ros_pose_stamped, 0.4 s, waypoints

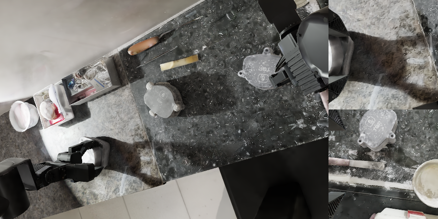R 290 -296 141, 0 0 -100, 14 -99 0, 103. L 252 403 58, -1 -1 -100, -95 30 0, 70. Camera 246 -295 851, 9 45 -89, -31 -83 -46
right_pose: {position: {x: 0.2902, y: -0.2959, z: 0.1412}, orientation: {x: 0.998, y: 0.068, z: 0.000, w: 0.002}}
right_gripper: {position: 0.1030}
left_pose: {position: {x: 0.2524, y: 0.4029, z: 0.0584}, orientation: {x: 0.592, y: -0.806, z: 0.002, w: 0.005}}
left_gripper: {position: 0.0703}

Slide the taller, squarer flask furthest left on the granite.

right_pose: {position: {x: 0.2902, y: -0.2957, z: 0.1413}, orientation: {x: 0.998, y: 0.068, z: 0.000, w: 0.002}}
left_pose: {position: {x: 0.2625, y: 0.4325, z: 0.0587}, orientation: {x: 0.593, y: -0.805, z: -0.002, w: -0.004}}
left_gripper: {position: 0.0697}
